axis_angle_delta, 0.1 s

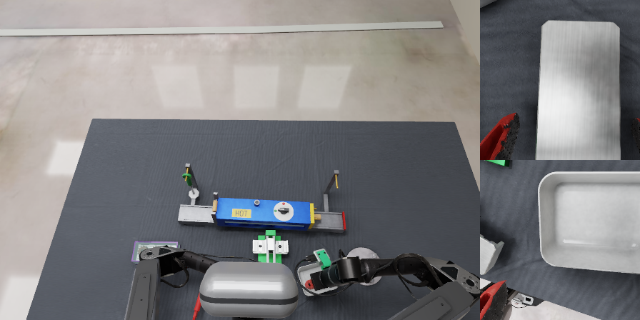R 209 -244 128, 4 15 -99, 25 -96 -14, 90. L 176 -73 52, -14 -48 -86, -96 28 0, 70. Camera 62 -3 1261, 48 2 -88, -1 -100 -2

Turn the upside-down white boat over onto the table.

left position: -0.1 -0.1 -0.2; rotation: -0.95 -0.03 -0.32 0.3; gripper: 7.0
